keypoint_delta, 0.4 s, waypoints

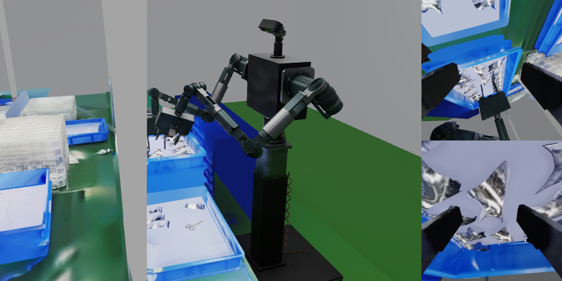R -282 749 1953, 2 98 -21, 99 1 14, 74. L -198 607 1680, -39 86 33, -92 -34 -19, 80. Camera 949, 0 34 94, 100 0 0

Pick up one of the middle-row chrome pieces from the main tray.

R495539494504500502495500501 L500500500500500500500500500
